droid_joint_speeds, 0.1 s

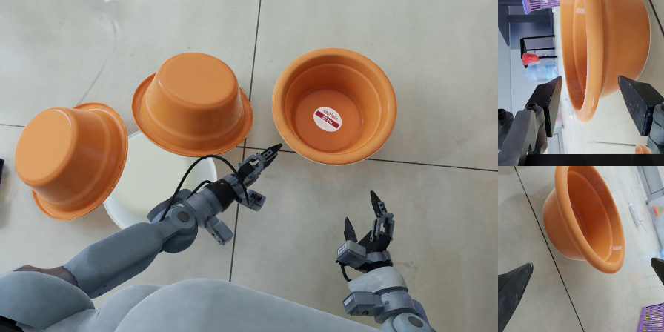R joints -75 37 -26 103 -25 -13 28, 345 -139 189, 83 40 -40, 51 -22 83, 101. L joints 70 -61 12 -75 69 3 -26, 421 63 132, 83 -51 -22, -19 11 -97, 50. Camera 114 31 1196, 23 7 -97, 30 -95 0

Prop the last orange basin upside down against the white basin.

[-0.25, -0.21, 0.17, 0.15, 0.29, -0.14, 0.24, 0.00, 0.00, 0.00, 0.00, -0.03, -0.01, 0.00, 0.02, 0.50]
